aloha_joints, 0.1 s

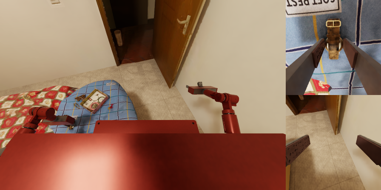R joints 112 -77 -86 -77 17 52 -9, 609 -406 140, 75 0 -66, 1 -100 0, 94. L joints -76 -60 88 -101 -29 86 -6, 314 596 30, 1 1 -100, 4 -100 -1, 36. Torso joints 48. Base. Camera 113 0 811, 52 2 -85, 0 -100 -2
[-1.327, -1.042, 1.544, -1.764, -0.512, 1.499, -0.111, 0.38, 1.957, -1.346, -1.500, -1.343, 0.301, 0.908, -0.156, 1.00, 0.048, 0.000, 0.000, 0.000]

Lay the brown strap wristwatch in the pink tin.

[-1.326, -1.039, 1.540, -1.793, -0.522, 1.527, -0.117, 0.05, 1.957, -1.346, -1.500, -1.343, 0.301, 0.908, -0.156, 1.00, 0.048, 0.000, 0.000, 0.000]
